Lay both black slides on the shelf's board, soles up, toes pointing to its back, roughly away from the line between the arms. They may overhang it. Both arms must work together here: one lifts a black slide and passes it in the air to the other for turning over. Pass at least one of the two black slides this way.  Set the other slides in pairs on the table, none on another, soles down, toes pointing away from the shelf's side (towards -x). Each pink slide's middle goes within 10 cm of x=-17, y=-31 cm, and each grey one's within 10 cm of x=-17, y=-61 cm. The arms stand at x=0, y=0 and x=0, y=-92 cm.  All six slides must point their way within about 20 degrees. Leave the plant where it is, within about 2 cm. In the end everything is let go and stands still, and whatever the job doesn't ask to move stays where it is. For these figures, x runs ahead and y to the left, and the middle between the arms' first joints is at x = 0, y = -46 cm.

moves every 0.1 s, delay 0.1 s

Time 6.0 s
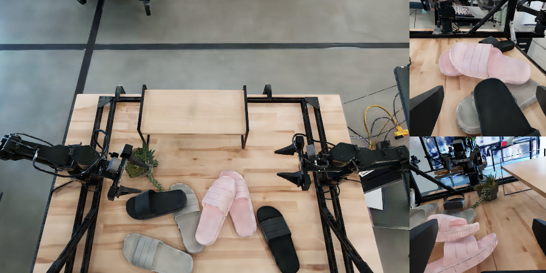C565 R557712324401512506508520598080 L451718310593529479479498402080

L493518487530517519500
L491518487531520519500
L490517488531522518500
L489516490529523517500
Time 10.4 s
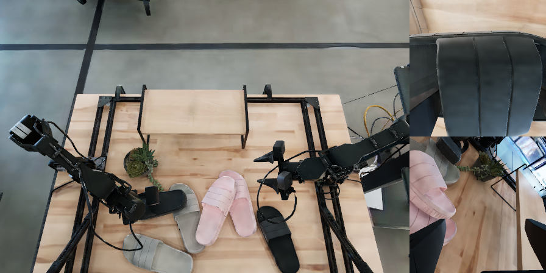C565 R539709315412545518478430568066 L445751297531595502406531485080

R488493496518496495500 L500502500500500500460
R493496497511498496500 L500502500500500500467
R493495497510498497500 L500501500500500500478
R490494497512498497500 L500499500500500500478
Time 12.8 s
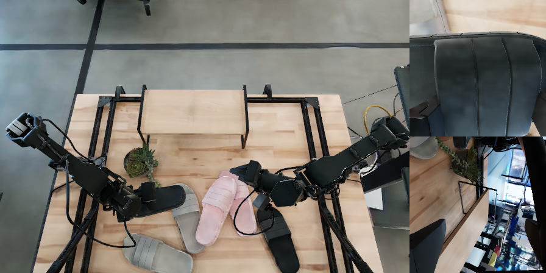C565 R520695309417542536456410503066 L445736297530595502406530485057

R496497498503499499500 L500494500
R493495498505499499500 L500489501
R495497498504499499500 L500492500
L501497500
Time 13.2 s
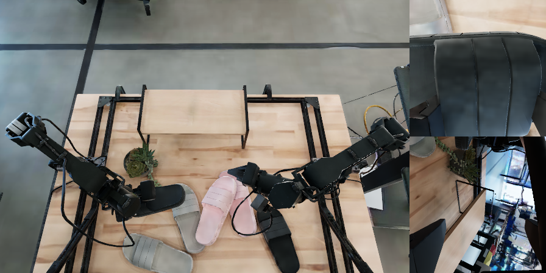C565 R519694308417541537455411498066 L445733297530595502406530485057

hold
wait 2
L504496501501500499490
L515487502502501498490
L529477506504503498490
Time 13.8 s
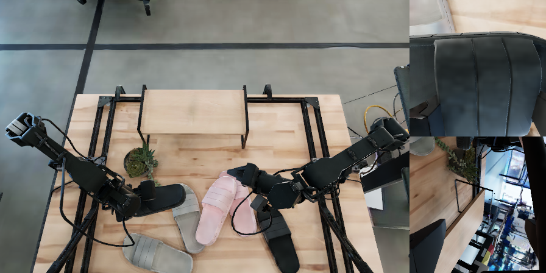C565 R519694308417541537455411497066 L446731297531595502406531485057

L541469511505504498490
L547465517507505498490
L549464523508505497490
L547466528508505498490
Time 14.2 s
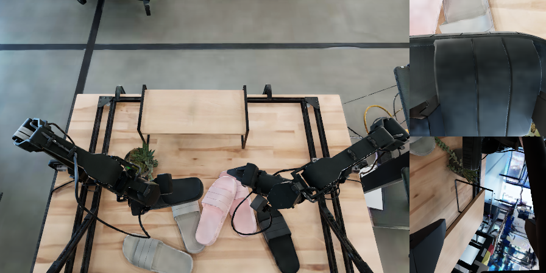C565 R519694308417541538455411497066 L463719302534594507406535493057

L542471529507504499490
L532478524506503499490
L519486516504502499490
L507495507
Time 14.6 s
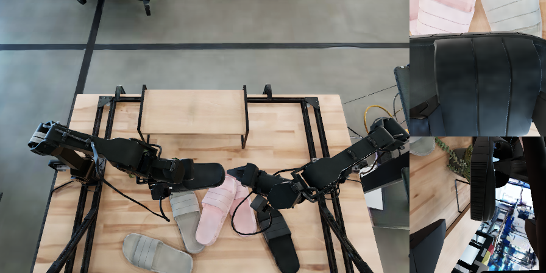C565 R519694308417541538455411497066 L478709313536592514407536501057

L501499502
hold
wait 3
R498501501500501500492
R496502502499501500492
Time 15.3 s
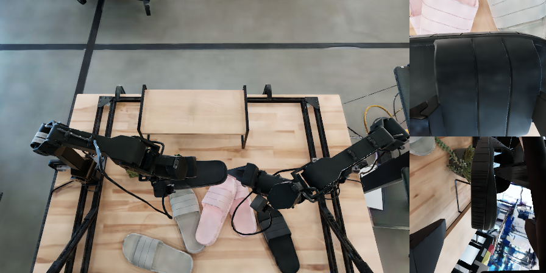C565 R518694308417541538455411497065 L479708314536592514407536502057

R493504504498501500495
R492505506
R494505504499501500500
R494504503
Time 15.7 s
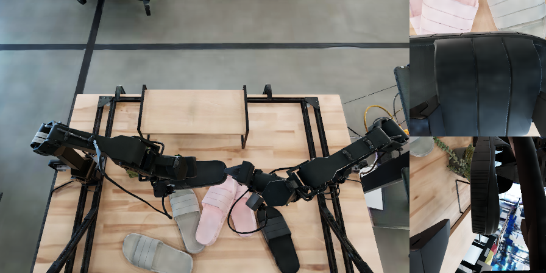C565 R516695310417541538455411500059 L479708314536592514407536502057

R494504503
R493504503
R496503502
R496503502
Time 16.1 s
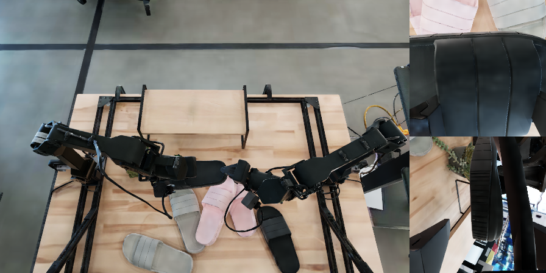C565 R514697311418542538455411501059 L479708314536592514407536502057

R496504502
R495503503
R496503502
R496503502
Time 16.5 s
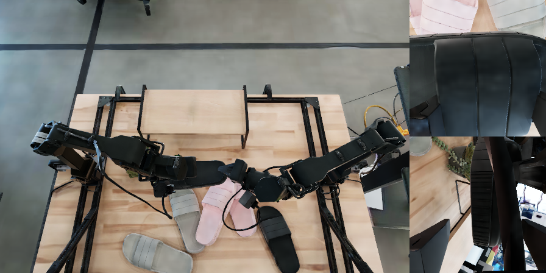C565 R512698311418542538455411501059 L479708314536592514407536502057

R496502502
R496502502
R496502502
R496502502
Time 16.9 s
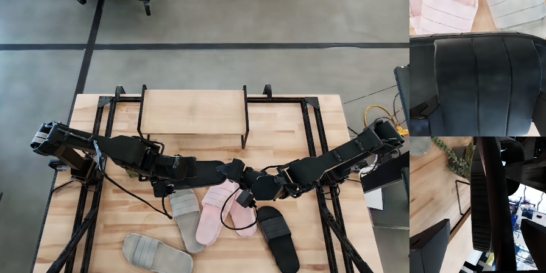C565 R510699312418542538455411501059 L479708314536592514407536502057

R497503502
R497503501
R497502501500500500460
R497502501500500500460
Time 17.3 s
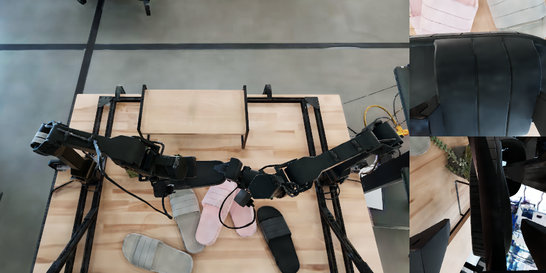C565 R509700313418542538455411501053 L479708314536592514407536502057

R498502501500500500460
R498502500500500500473
R499502500501500499479
R499501500501500499481
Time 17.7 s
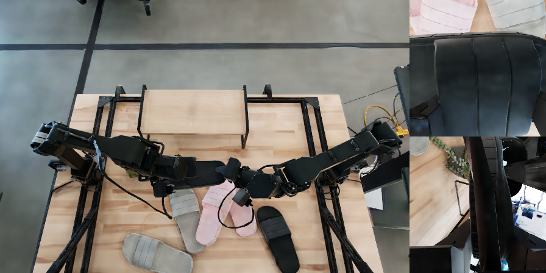C565 R508700313418542539455411501020 L479708314536592515407536502057

R499500500500500500481
R500501499500500500481
hold
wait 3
L500499499500500500524
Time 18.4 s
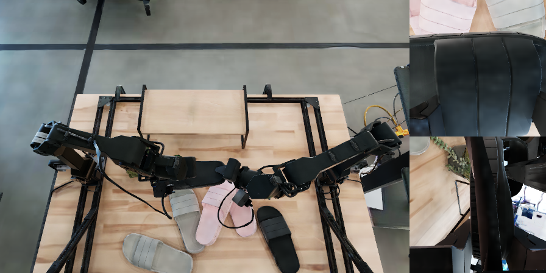C565 R508700313418542539455411500019 L479708314536592515407536502057

L499499499500500500524
L499497500500500500519
L498498500
L494489499
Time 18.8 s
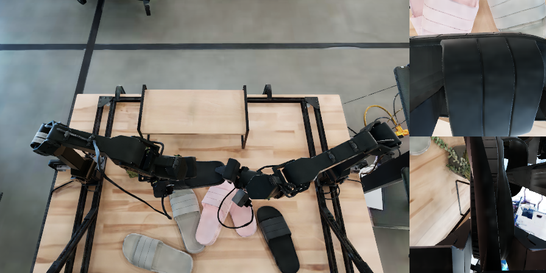C565 R508700313418542539455411500019 L479708314536592514407536503079

L491482497
L487474499500499498500
L485468502500498494500
L484467511500497488500
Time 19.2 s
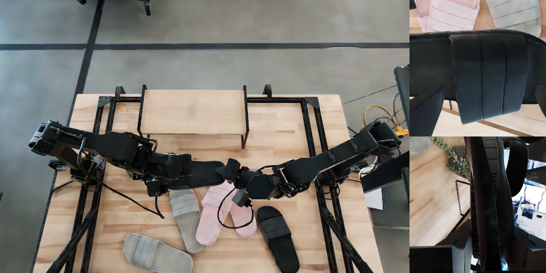C565 R508701313418542539455411500019 L475699313538591515408539502079

L484469518499495484500
L482472522499494482500
L480473521499494481500
L483480517500495485500
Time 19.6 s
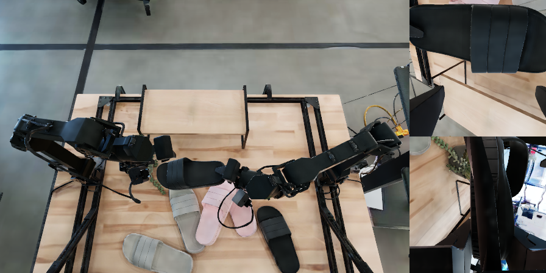C565 R508701313418542539454411500019 L469686320557580517419558496079

L486485513500496489500
L493493507500498494500
L497498502
hold
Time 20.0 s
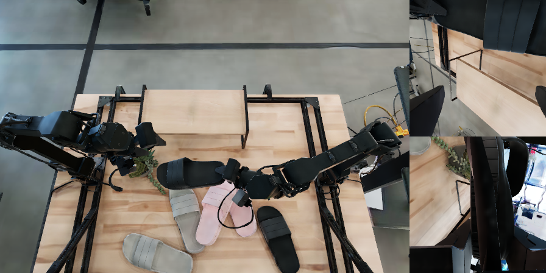C565 R508701313418542539454411500019 L465680324567571519429570492079

hold
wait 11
R500500500488505505490
R500500500476511511490
R500500500463518517490
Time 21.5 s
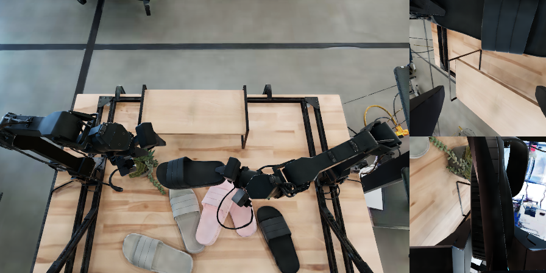C565 R508700313418542539458410511019 L465681324567572519428569492079

R500500500455523521490
R500501501452525522490
R499500501451525522490
R499500500452524522490
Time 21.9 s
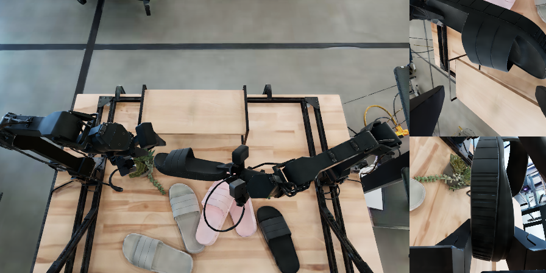C565 R508700313419543540497429570019 L465681324567572519428569492079

R500500500452524523490
R500501500452524522490
R500500500452524522490
R500500500460520519490
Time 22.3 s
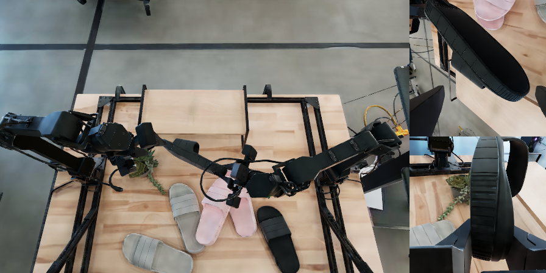C565 R507700313420544540540492591019 L465681324567572519428569492079

R500501500467516515490
R500499500483509508490
R500499500494503503490
hold
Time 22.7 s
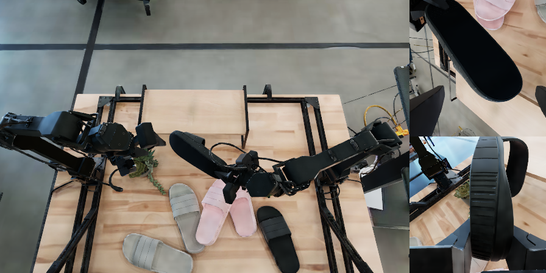C565 R507699313420545539555532577019 L465681324567572519428569492079

hold
hold
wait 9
R495498503499502502490
R483493510496508507490
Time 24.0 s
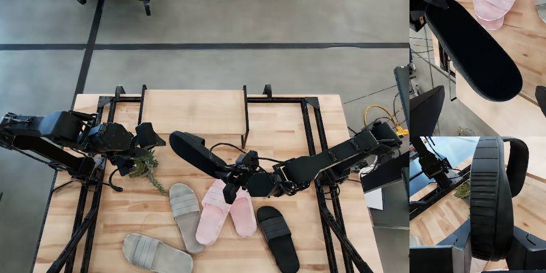C565 R507699313420545539555532577019 L465681324567572519428569492079

R467488519492516514490
R455483531487523522490
R448484542484527528490
R447487552483530533490
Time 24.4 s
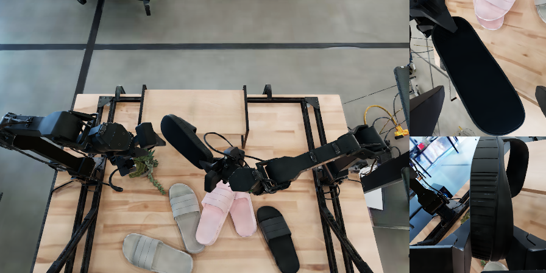C565 R493695322422533553562554557019 L465681324567572519428569492079

R451494560483531536490
R459502564484531538490
R469510565485529538490
R480515561488526536490
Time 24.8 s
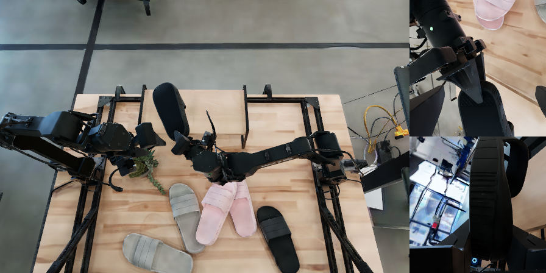C565 R474694346440512579541590517019 L465681324567572519428569492079

R489517553491521532490
R496516541494516524490
R499511524496509515490
R500505510498504506490
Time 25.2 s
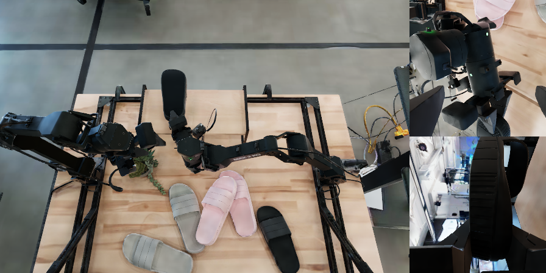C565 R470701366461502592505600499019 L465681324567572519428569492079

R500502502
hold
hold
hold
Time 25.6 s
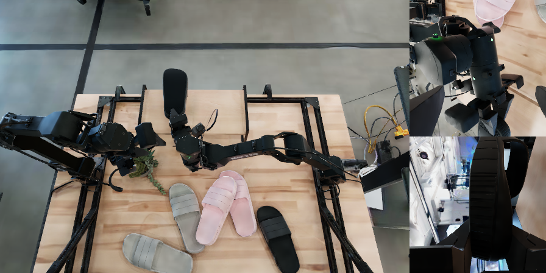C565 R470702368463502593501600498019 L465681324567572519428569492079

R499501501
R499503502
R499503503501501500490
R499504503
R499502502
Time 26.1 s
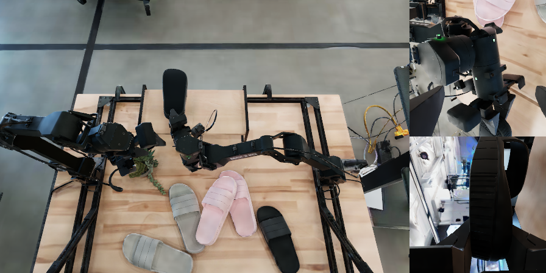C565 R470703368463502593501600499019 L465681324567572519428569492079

R500501503500501500490
R499502503
R499504504500502500490
R499503504
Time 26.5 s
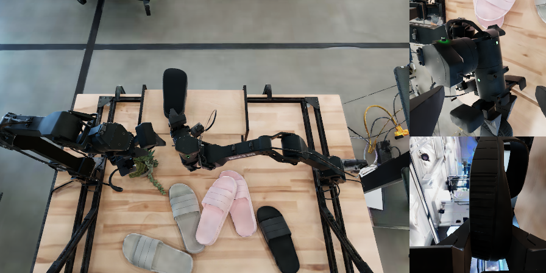C565 R469704369464501593501600499019 L465681324567572519428569492079

R500501503
R499502501
R500504501
R500505500
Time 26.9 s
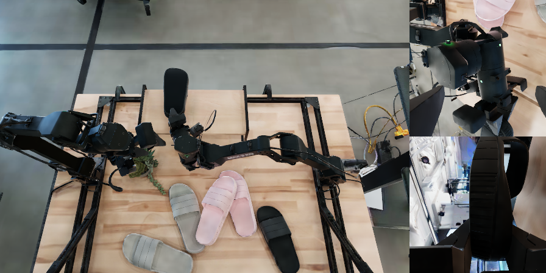C565 R469705370466501594501600499019 L465681324567572519428569492079

R500505501
R500504501
R500504501
R500505500
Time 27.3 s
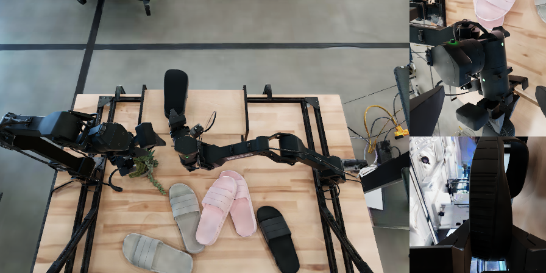C565 R469706370466501594501600499019 L465681324567572519428569492079

R500505500
R500506500
R500504501
R500504500
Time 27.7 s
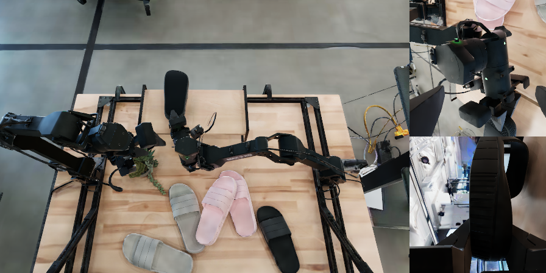C565 R469708370466501594501600499019 L465681324567572519428569492079

R500504500
R499506500
R500505501
R500505500
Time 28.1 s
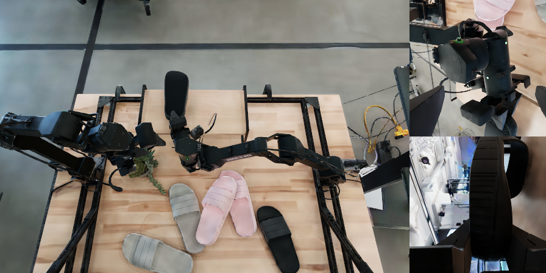C565 R469709370466501594500600499019 L465681324567572519428569492079

R499505500
R500500500500500500490
R500500500
R500503500
hold
R499503500500500499528
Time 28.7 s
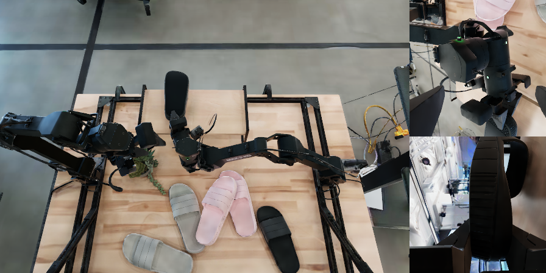C565 R469709370466501594499600499019 L465681324567572519428569492079

R499503500500500499528
R500503501500500499523
R500503501500500500505
R501506495
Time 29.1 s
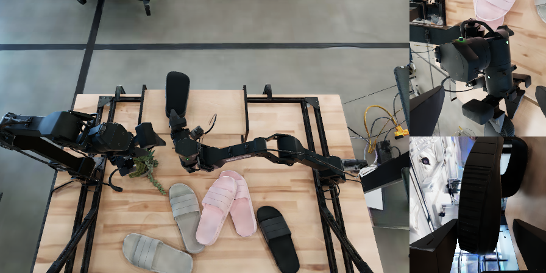C565 R469710370466501594500600499045 L465681324567572519428569492079

R503505490
R504507488
R504507488
R504507487
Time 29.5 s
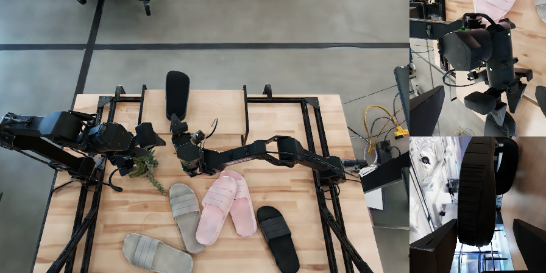C565 R470712366466501594500600499045 L465681324567572519428569492079

R505507487
R503505491
R504502491
R504500490
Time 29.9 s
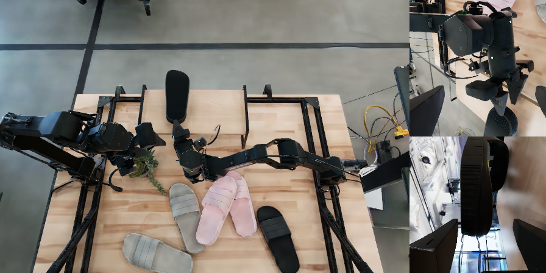C565 R472714362465501594500600499045 L465681324567572519428569492079

R505500487
R505501486
R503502491
R502490498495500498534
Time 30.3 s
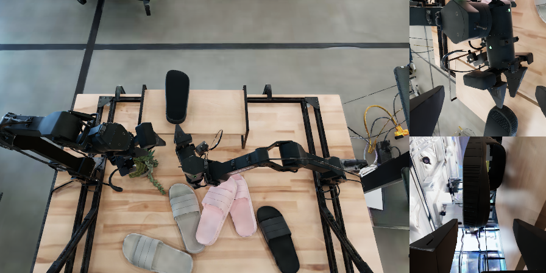C565 R474714357466500594500600499045 L465681324567572519428569492079

R501477501490500496534
R501471501488500496522
R501472500488500497505
R501484500493500497500
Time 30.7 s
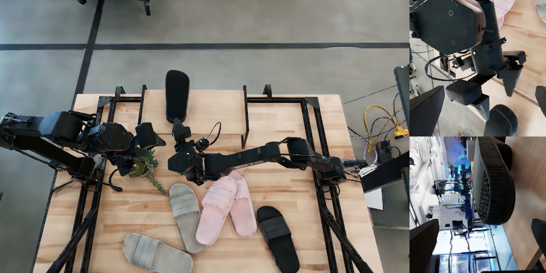C565 R474705357466514593504599487078 L465681324567572519428569492079

R501496501
R499502500
hold
hold
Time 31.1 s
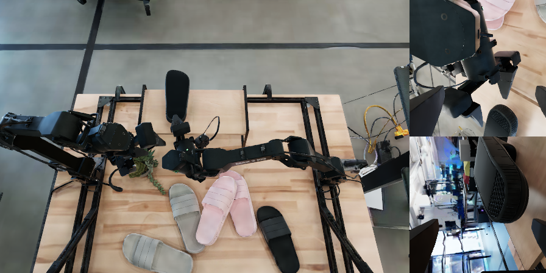C565 R474702357466518592506598483079 L465681324567572519428569492079

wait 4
L500497503501498498500
L499493505503497496500
L498489507504496493500
L498487509505495492500
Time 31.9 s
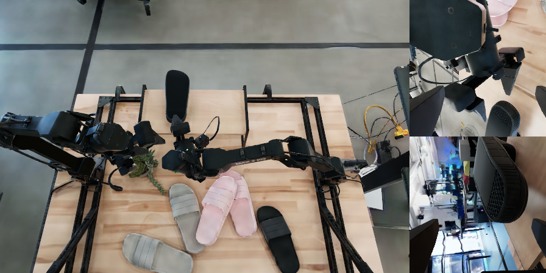C565 R474703357466518592506598483079 L464679325569569523431572493079

L498491506503497495500
L499496503501498498500
hold
hold
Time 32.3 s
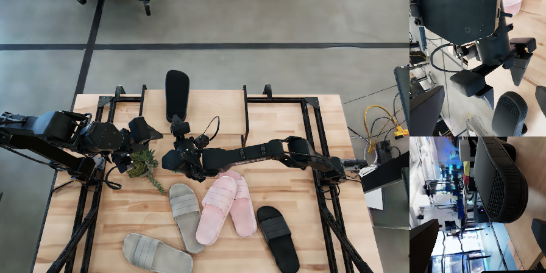C565 R474702357466518592506598483079 L464676327572563528436576493079

hold
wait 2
R500501499500499499500
R500502494500495494500
R500502487501491487500
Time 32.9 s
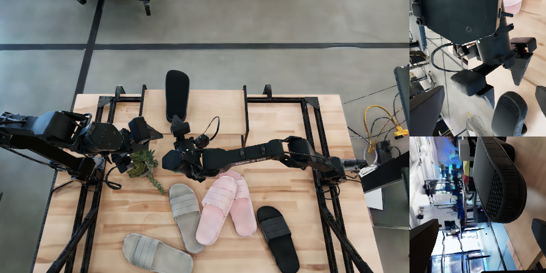C565 R474703356466519592508598483079 L464676327572563528436576492079

R500502479501487480500
R502505473502483475500
R505508468502479471500
R508510464504476467500
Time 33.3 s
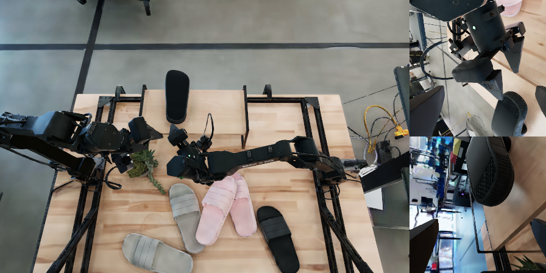C565 R475705348455529585538592489079 L464676327572563528436576492079

R513511460504474466500
R519514458505472465500
R525516457506469464500
R530516458506468465500
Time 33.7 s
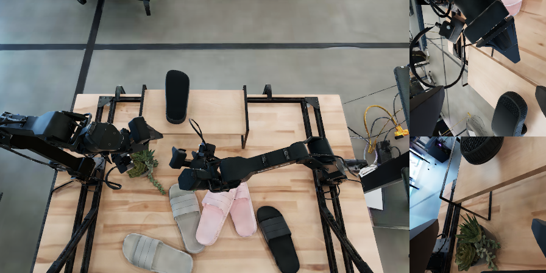C565 R481710332446549568576563515079 L464676327572563528436576492079

R535515459505468467500
R538514461505468470500
R539514466504470472500
R538512470504472475500
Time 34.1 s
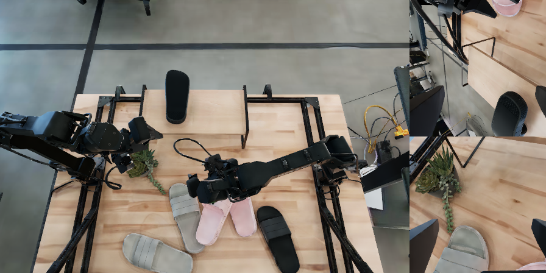C565 R495715316447571547581524554079 L464676327572563528436576492079

R536510475503476479500
R531508480502480484500
R524504486501485489500
R515503492501491493500
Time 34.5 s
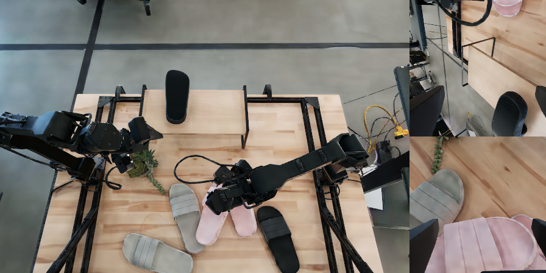C565 R508719307455583534563502577079 L464676327572563528436576492079

R506501497500496497500
hold
hold
hold
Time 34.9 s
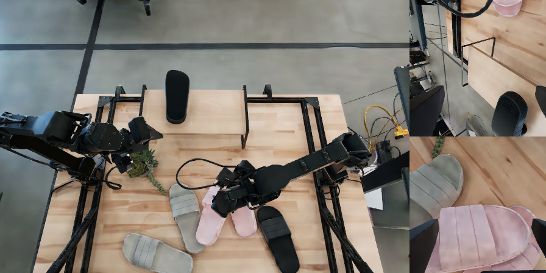C565 R511719305457585532559499581079 L464676327572563528436576492079

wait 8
R504503495500497498500
R518513479500487491500
R538524461499474483500
R557531449498463476500
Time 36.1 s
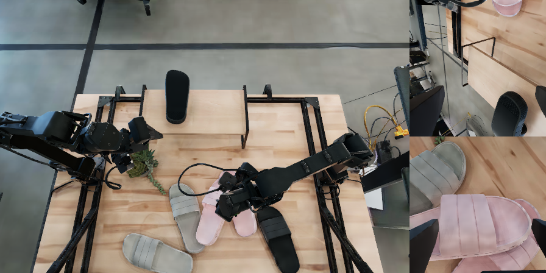C565 R516722301461588527549495587079 L464676327572563528436576492079

R570533447497458473500
R577530453497458473500
R575524463497462476500
R563517474496469480500
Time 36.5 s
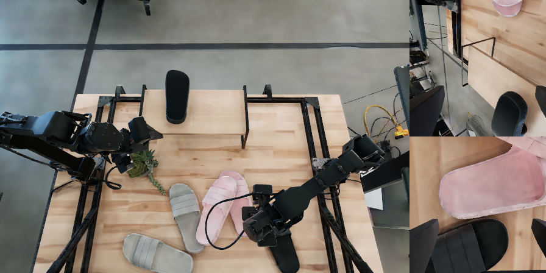C565 R544734281486599508492491599079 L464676327572563528436576492079

R541510487497481487500
R517504496499492495500
R504501500
hold
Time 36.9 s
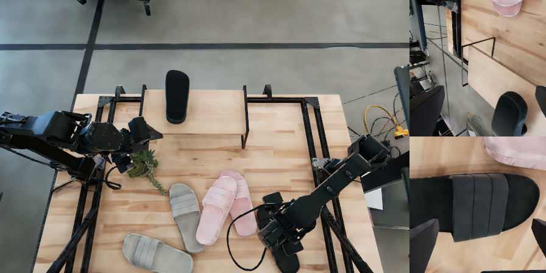C565 R559738276501600503469497595079 L464676327572563528436576492079

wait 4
R500501499499501500500
R502504500
R503508499500503500500
R504511499499504500500
R504512499499503500500
